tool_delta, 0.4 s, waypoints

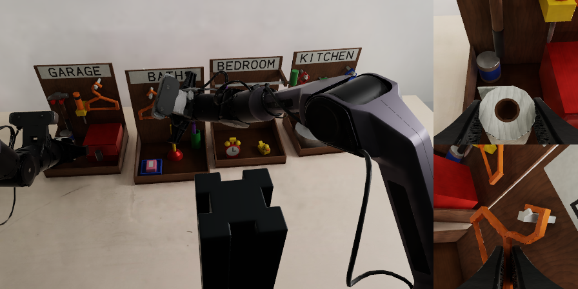R -128 432 635, -72 39 57, 24 -64 73, 6. L -371 509 585, -7 50 86, 100 0 8, 42. Camera 579, 0 65 76, 100 0 0

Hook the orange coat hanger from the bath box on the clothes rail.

R506504499499501500494 L500500500500500500488
